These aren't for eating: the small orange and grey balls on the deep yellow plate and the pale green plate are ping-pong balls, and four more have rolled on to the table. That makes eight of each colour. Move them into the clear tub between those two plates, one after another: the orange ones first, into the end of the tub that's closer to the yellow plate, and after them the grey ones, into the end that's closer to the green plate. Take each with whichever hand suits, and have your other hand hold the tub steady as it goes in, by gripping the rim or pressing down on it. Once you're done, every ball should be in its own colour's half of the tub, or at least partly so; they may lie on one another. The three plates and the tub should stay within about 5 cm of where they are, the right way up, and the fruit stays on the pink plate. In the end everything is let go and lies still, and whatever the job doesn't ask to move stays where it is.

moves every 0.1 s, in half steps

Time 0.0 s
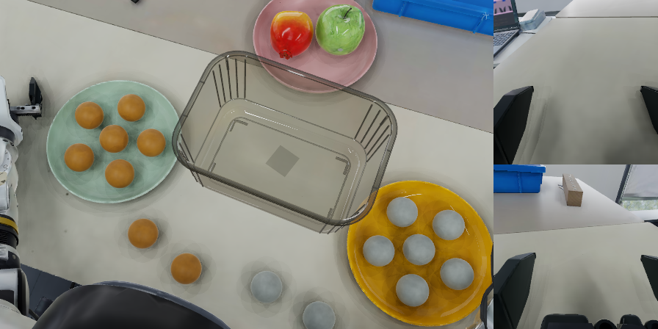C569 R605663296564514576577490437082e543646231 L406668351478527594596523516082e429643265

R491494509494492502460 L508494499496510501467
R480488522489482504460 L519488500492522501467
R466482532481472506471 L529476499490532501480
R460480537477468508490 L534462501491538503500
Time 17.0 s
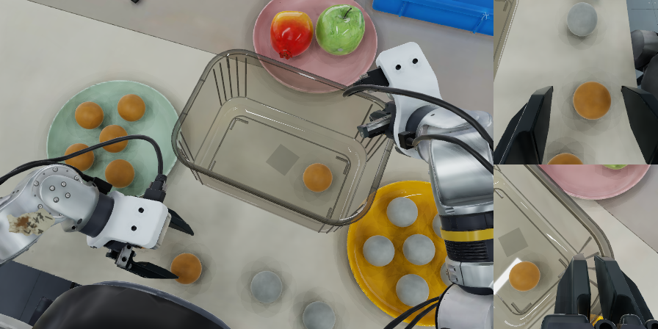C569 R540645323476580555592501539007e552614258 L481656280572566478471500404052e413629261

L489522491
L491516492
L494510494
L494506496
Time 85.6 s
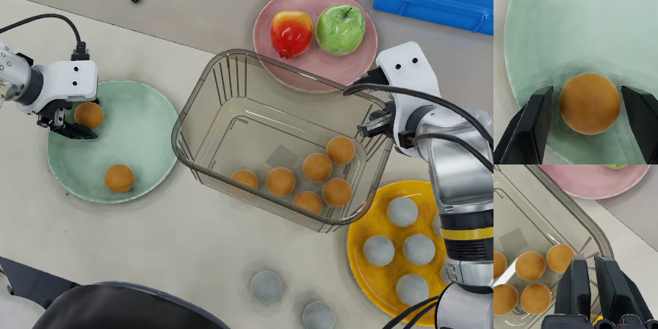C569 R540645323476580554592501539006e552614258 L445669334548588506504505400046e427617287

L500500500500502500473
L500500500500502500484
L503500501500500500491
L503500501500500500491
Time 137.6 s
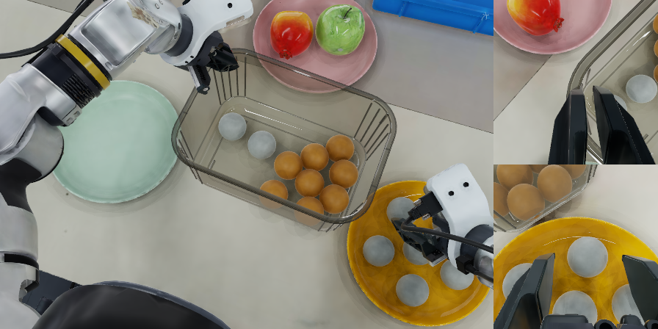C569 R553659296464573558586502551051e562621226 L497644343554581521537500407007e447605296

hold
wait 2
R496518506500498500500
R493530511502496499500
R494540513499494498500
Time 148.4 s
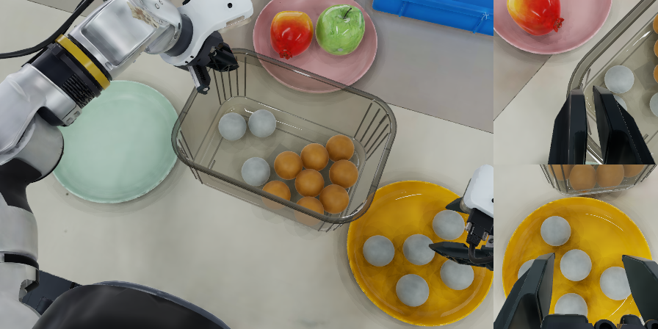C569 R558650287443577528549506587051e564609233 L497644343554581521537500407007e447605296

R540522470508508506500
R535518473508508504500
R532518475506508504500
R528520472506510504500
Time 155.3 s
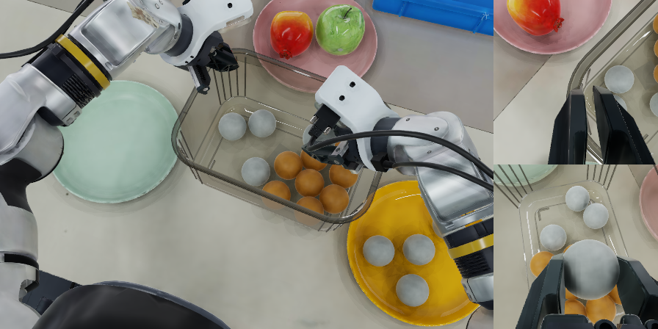C569 R519644315442572538559505581033e555609255 L497644343554581521537500407007e447605296

R452524520501504497490
R444530523
R434538524501504497490
R456524521504506499490
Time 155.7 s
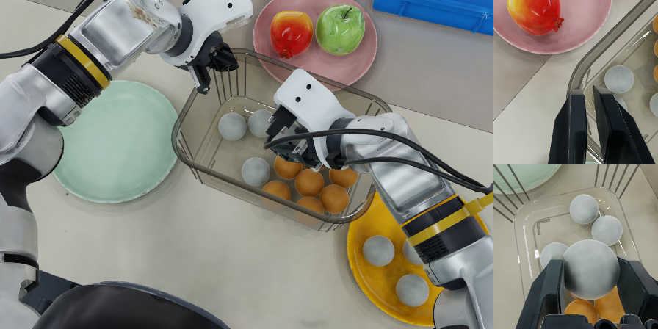C569 R509651318444573539560504580033e550614260 L497644343554581521537500407007e447605296

R458528518504506499490e471532520
R449536519504504499490
R442538523505504496490
R466522524507506496490
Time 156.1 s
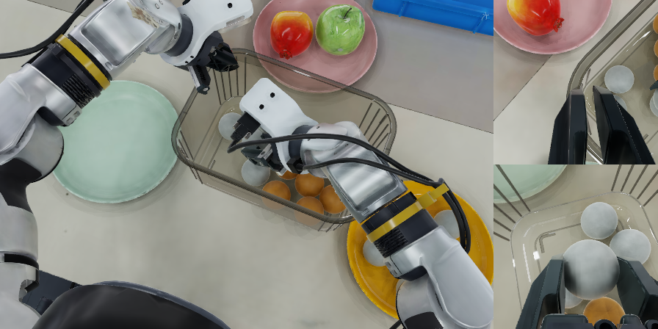C569 R500659320446574540563504578033e545620263 L497644343554581521537500407007e447605296

R478526518506504498490
R485530513506502498490
R487522511506500498490
R485514511506500498490
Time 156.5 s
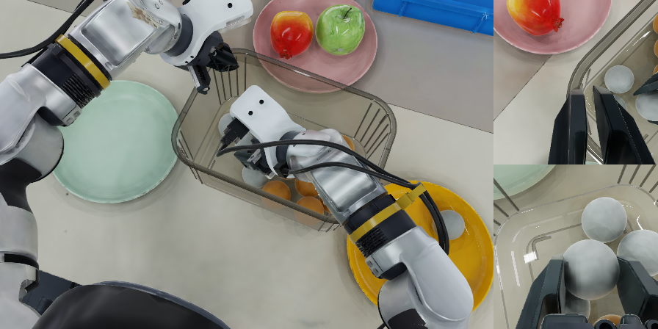C569 R499665322448575541564503576033e542623264 L497644343554581521537500407007e447605296

R484512509
R484514509
R488510508
R488506508
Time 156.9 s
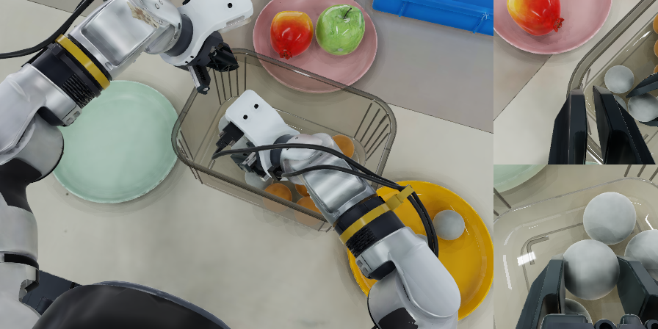C569 R497669322448575542565502576033e539625264 L497644343554581521537500407007e447605296

R486502509
R482500510
R480502509504500501490
R484500508
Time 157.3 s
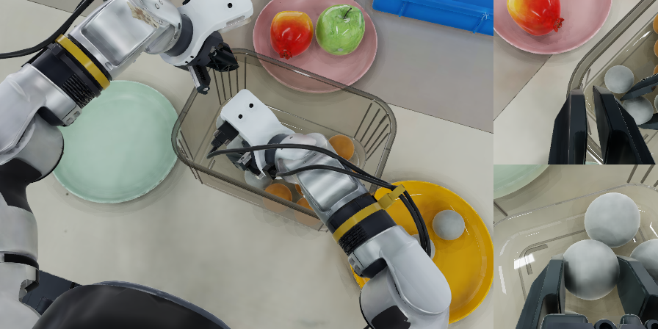C569 R495670324448574543565501576033e538625265 L497644343554581521537500407007e447605296

R489500504
R494500500
R494500500
R493500498
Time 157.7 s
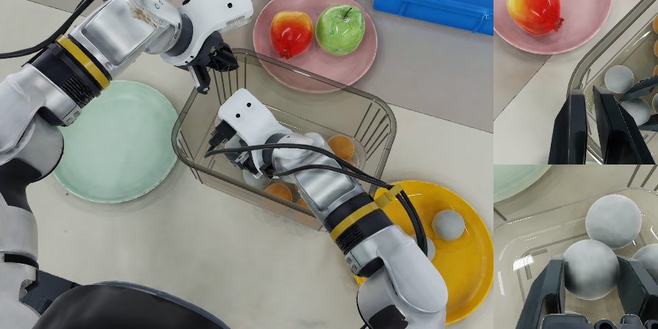C569 R495670324448574544566501576033e537626265 L497644343554581521537500407007e447605296

R495500497
R495500497
R495500497
hold
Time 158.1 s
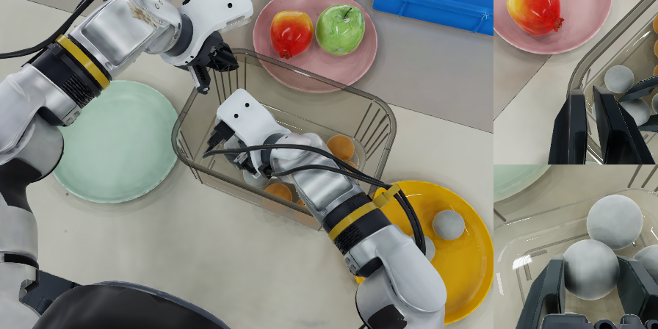C569 R495670324449574544566500575033e537626265 L497644343554581521537500407007e447605296

hold
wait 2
R500498500500498500519
R500498500500498500519
R501498502502500499513
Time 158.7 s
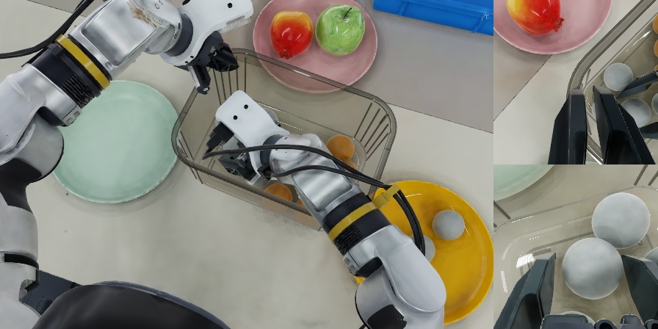C569 R494671323448574543565501576050e537626265 L497644343554581521537500407007e447605296

R502496506
R501496504
R499494504
R499496503
R509472495
R517446488
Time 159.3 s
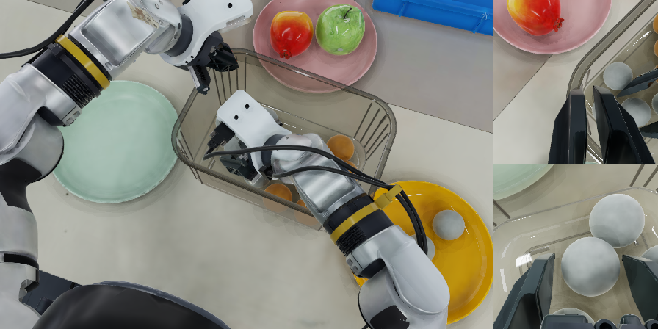C569 R496668323450574544565499576051e539625265 L497644343554581521537500407007e447605296

R528426478499502503500
R532424468497504505500
R554418459496506508500
R566410451496508508500
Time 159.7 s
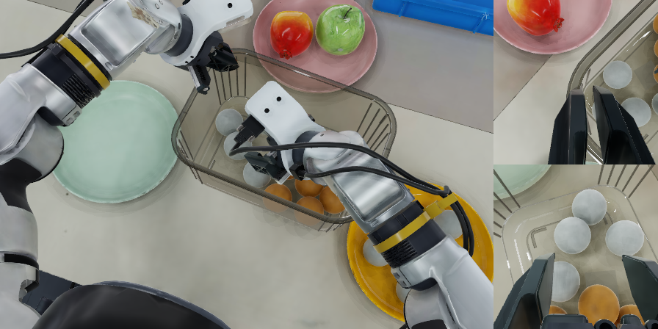C569 R506656319452574546569499573051e548619260 L497644343554581521537500407007e447605296

R580408448498510507500
R574410444497508509500
R571428449496508508500
R563446456496506506500
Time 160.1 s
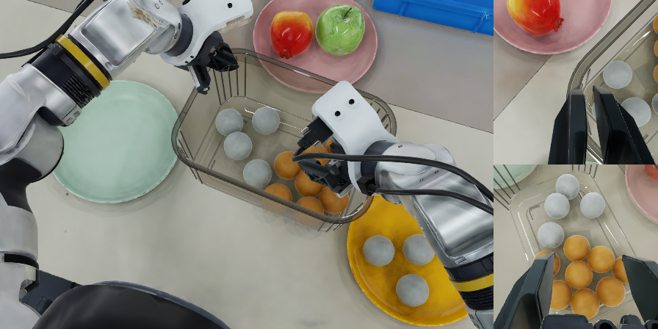C569 R522642310454574549574502567051e559611249 L497644343554581521537500407007e447605296

R552456461497504505500
R539468472497504505500
R544478473497504505500
R555486469495506504500
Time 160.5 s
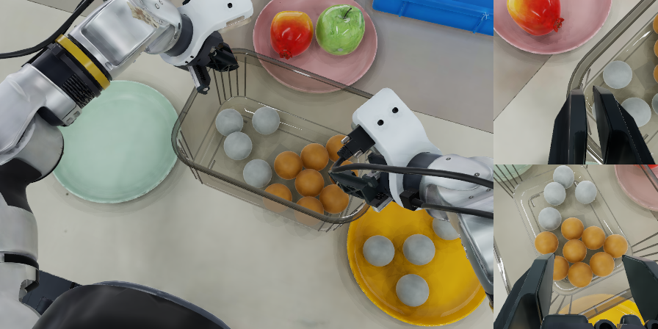C569 R530637304454574548575504566051e562607242 L497644343554581521537500407007e447605296

R575486465494508500500
R553490476496506499500
R554510478495506497500
R558530472491506497500
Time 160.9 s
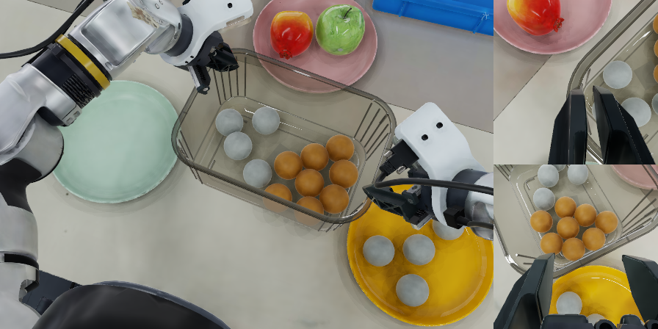C569 R540637299456576547577506564051e563604235 L497644343554581521537500407007e447605296

R574538469490510495500
R552526480492506496500
R544538479492506496500
R545552477491506492500
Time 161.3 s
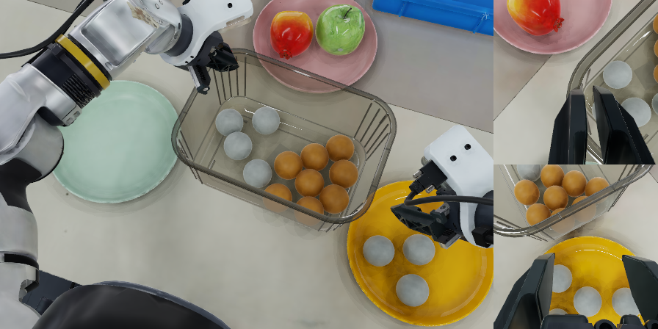C569 R548643295459580544579507561051e564604231 L497644343554581521537500407007e447605296

R549564471489506491500
R540546480491504492500
R533538478494506494500
R529534473496506495500
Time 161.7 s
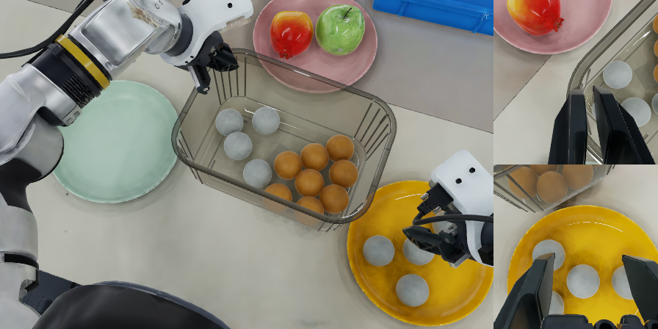C569 R553652290463584540580507560051e564606229 L497644343554581521537500407007e447605296

R525534473496506495500
R518526479
R516520484497504497500
R516516484
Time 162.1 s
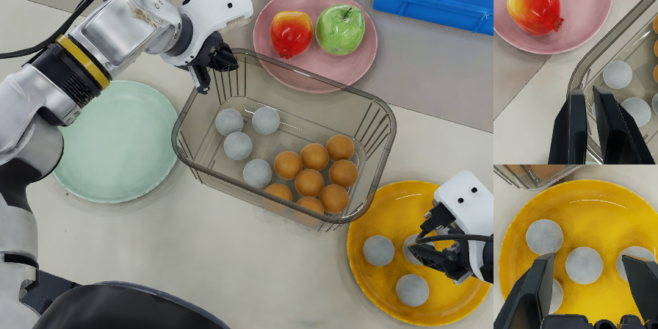C569 R555656287465585539580506559051e564606226 L497644343554581521537500407007e447605296

R516514486
R516516486497504497500e499508490
R516514486497504497500
R516510491499504496500
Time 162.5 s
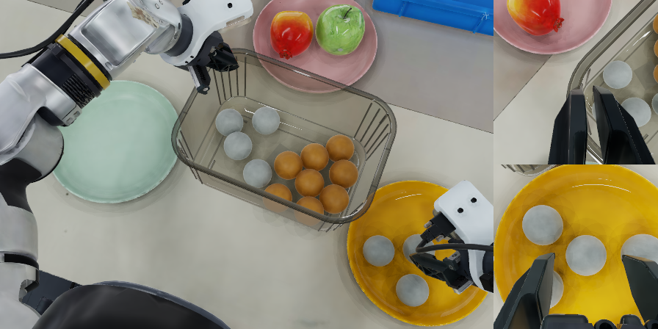C569 R557659285466586538581506559051e564607225 L497644343554581521537500407007e447605296

R513504496
R513502496
R512500498
R511500496
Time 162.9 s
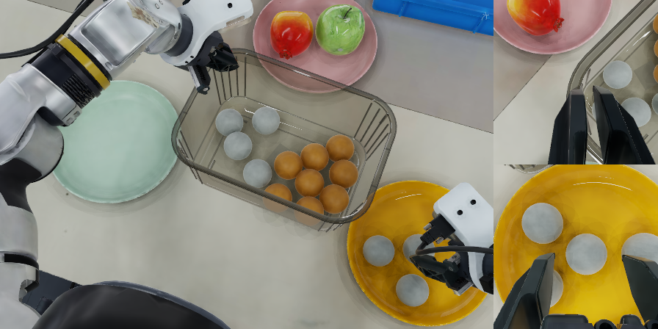C569 R557660285466586538580506559051e564607225 L497644343554581521537500407007e447605296

R511500496
R509500497
R508500497
R506500498
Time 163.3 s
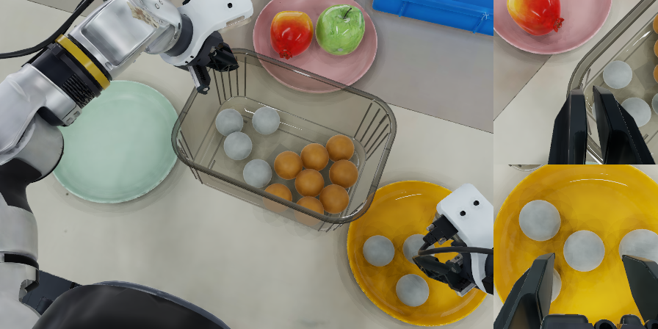C569 R558660284467586538581506558051e564607225 L497644343554581521537500407007e447605296

hold
hold
hold
hold
R495516504499502498500
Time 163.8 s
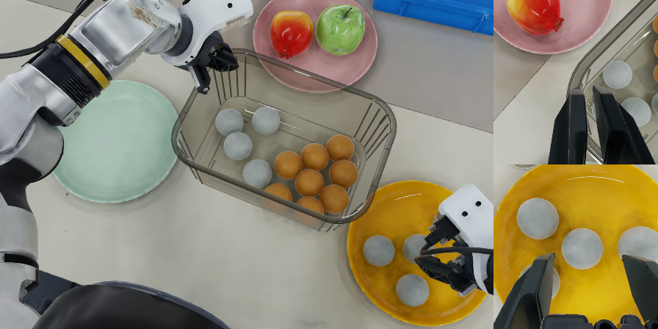C569 R558660284467586538582506557051e564607225 L497644343554581521537500407007e447605296

R492530507499504498500
R488538508
R489536504497504499500
R494528502
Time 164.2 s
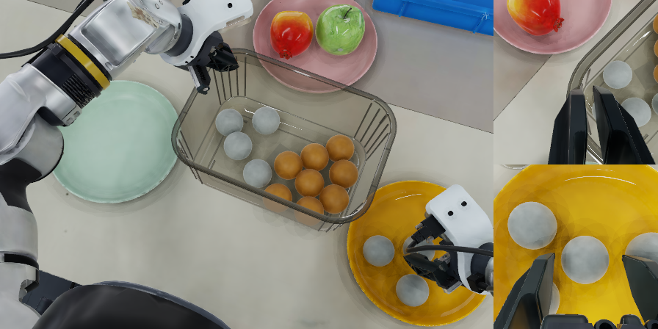C569 R557665286469586539583505555051e564610226 L497644343554581521537500407007e447605296

R496524499
R494522502497502499500
R492522503
R494520502
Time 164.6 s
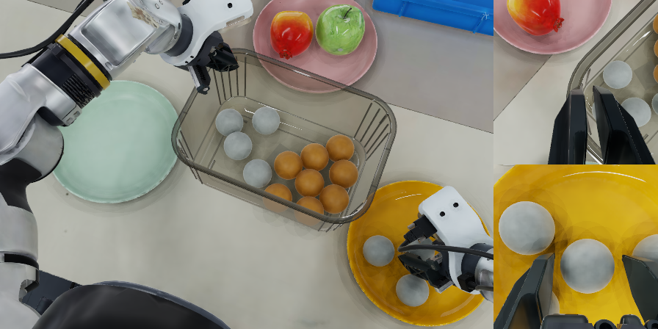C569 R556668286470587539584505554051e564612227 L497644343554581521537500407007e447605296

R494520500497502499500
R496514499
R495510497
R495506497
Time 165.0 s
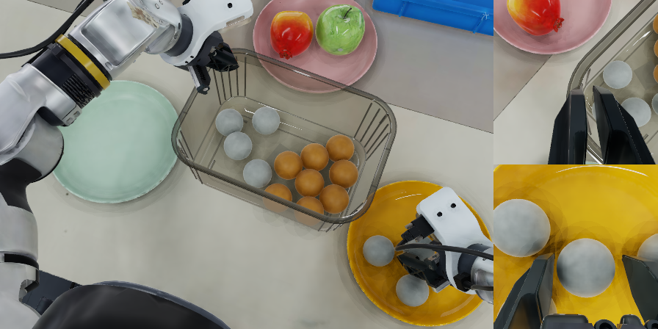C569 R556669287471587540585504553051e564613227 L497644343554581521537500407007e447605296

R493506498
R493506498
R495504497
R497504497
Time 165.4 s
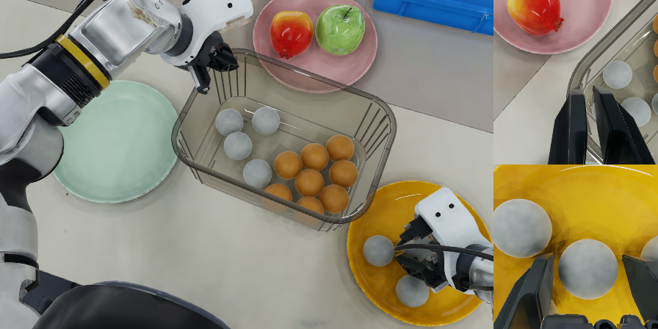C569 R556670287471587539585505553051e564613227 L497644343554581521537500407007e447605296

hold
hold
hold
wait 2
R500500500500500500472
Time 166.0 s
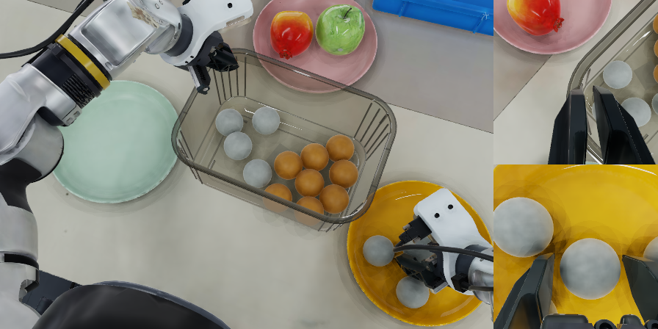C569 R555670286471587539585505553045e564613227 L497644343554581521537500407007e447605296

R500500500500500500472
R500500500500500500484
R500500500500500500491
R498500501500500500491
R500500500500500500491
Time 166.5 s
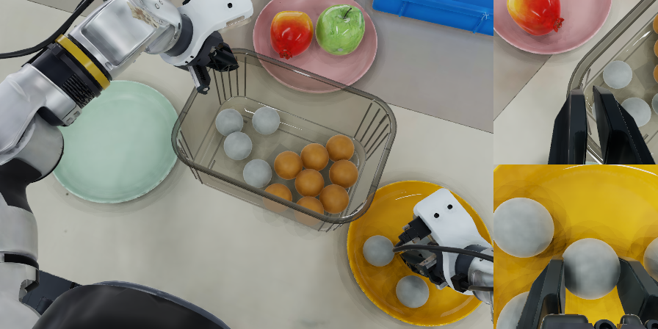C569 R555670286471587539584505553033e564613228 L497644343554581521537500407007e447605296

R494468513
R491438522501498502490
R483404537
R480388542499498504490
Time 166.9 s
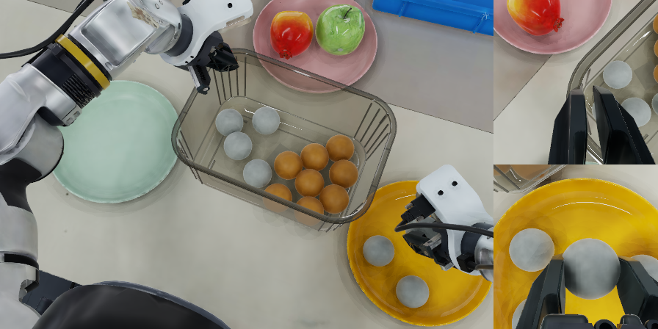C569 R554658292471587540583503555033e564609231 L497644343554581521537500407007e447605296

R473384547499498504490
R468390544
R458408550498500501490
R444424554498500501490
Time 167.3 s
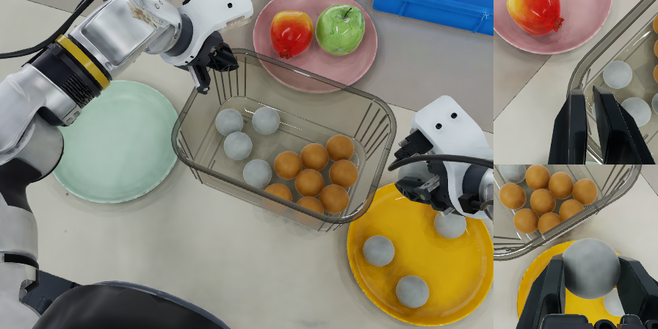C569 R545638302467585540581503559033e562604242 L497644343554581521537500407007e447605296

R438464554496498499490
R442494549
R446510547497502497490
R465504533
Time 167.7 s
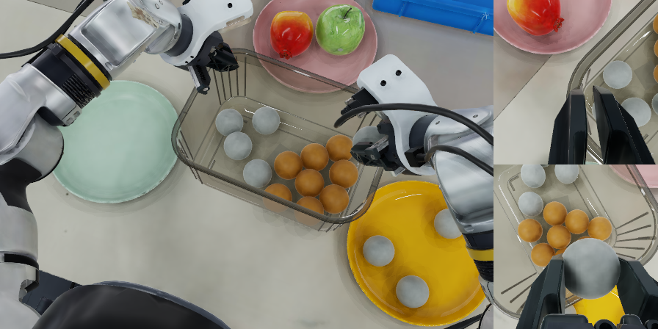C569 R533637310466587537579506561033e556604254 L497644343554581521537500407007e447605296

R470512531
R465526533501502496490
R448538540
R468524532
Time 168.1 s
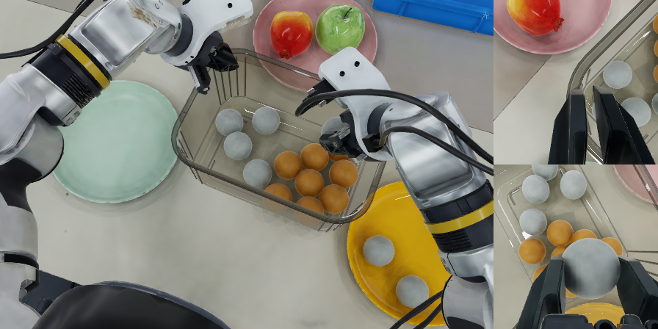C569 R525643316467587536579505561033e550607261 L497644343554581521537500407007e447605296

R473528528501502496490
R463534529
R450548534503498495490
R473534526503502495490
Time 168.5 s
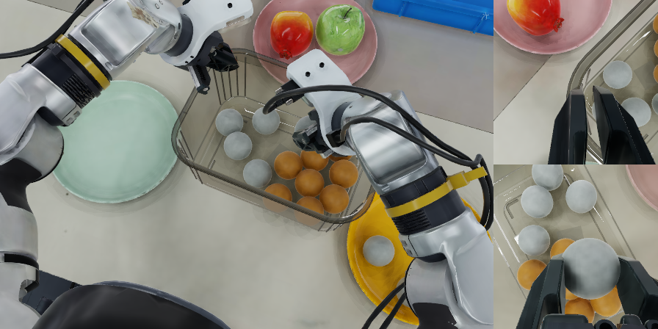C569 R518650320468588535579505561033e544612265 L497644343554581521537500407007e447605296

R472536524503500495490
R468544523503500495490
R457554523
R471536520503500495490
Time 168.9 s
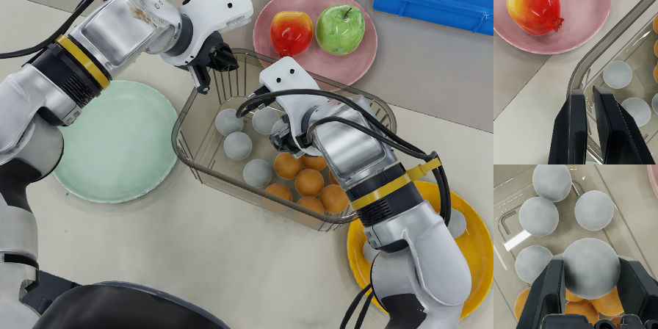C569 R511659323469588535579504562033e539616268 L497644343554581521537500407007e447605296

R486534515504502494490
R491534511504502494490
R491526509
R491520509
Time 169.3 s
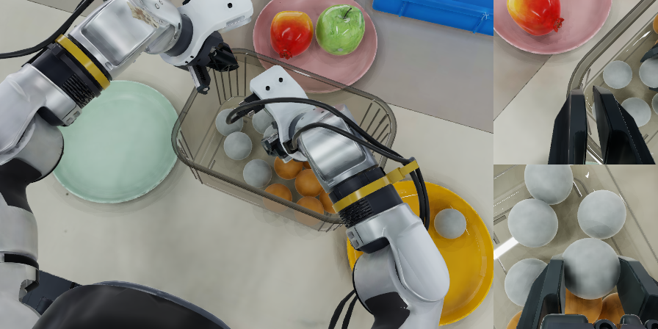C569 R510665324470589536580502560033e535619269 L497644343554581521537500407007e447605296

R492518509
R490518508
R492514507
R494510506
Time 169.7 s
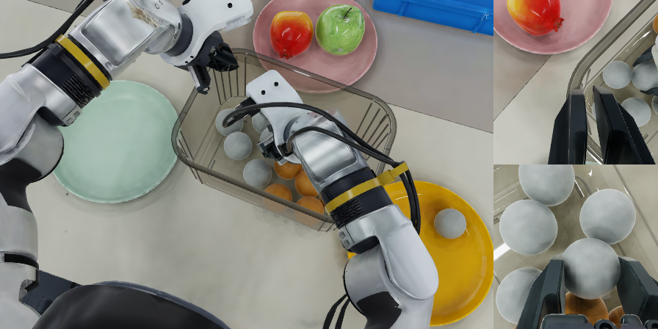C569 R508669325471589536580502560033e534621269 L497644343554581521537500407007e447605296

R492508507
R488506508
R486506509
R490504508
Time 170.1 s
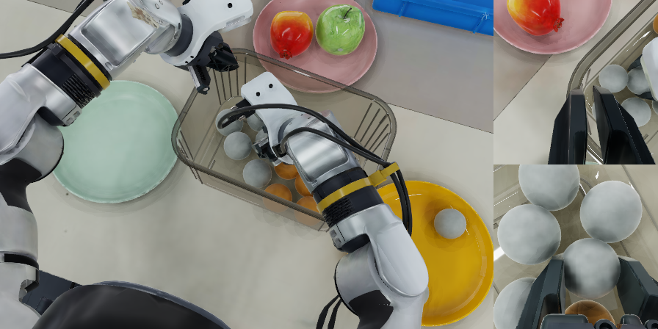C569 R507671326470588536580502560033e532622269 L497644343554581521537500407007e447605296

R496498506
R497498503
R499498503
R497496503
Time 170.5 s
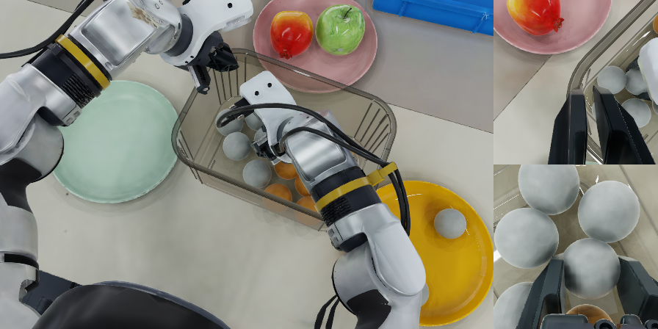C569 R506671326470588536580502560033e531622270 L497644343554581521537500407007e447605296

R498498501
R498498501
hold
hold
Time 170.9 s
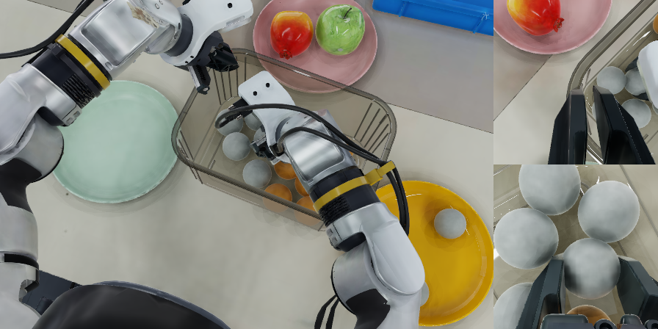C569 R506671326471589537579501561033e531621270 L497644343554581521537500407007e447605296

hold
R498498501500500500520
R498498501500500500520
R501498502500500500513
